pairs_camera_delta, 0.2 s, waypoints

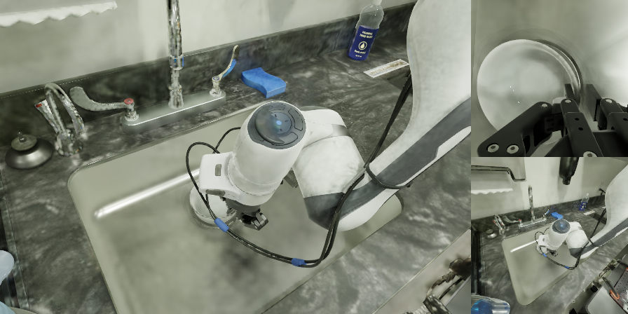R -2 122 686, -16 47 87, 66 71 -26, 19. Camera 455, 9 -70 -71

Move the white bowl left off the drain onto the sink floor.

position x=-6 y=+3 z=+7 rotation rx=+0.3 ry=-0.2 rz=+0.3 grip=-19
